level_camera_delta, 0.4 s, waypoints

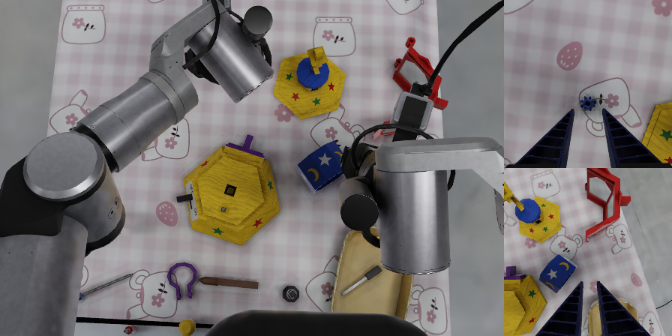R 189 809 180, 13 91 40, 95 0 -31, 21. L -45 940 393, -4 92 38, 99 0 11, 40. Camera 968, 0 98 21, 100 0 0

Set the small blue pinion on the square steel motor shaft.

R500500500500500500501 L499515506500499500501
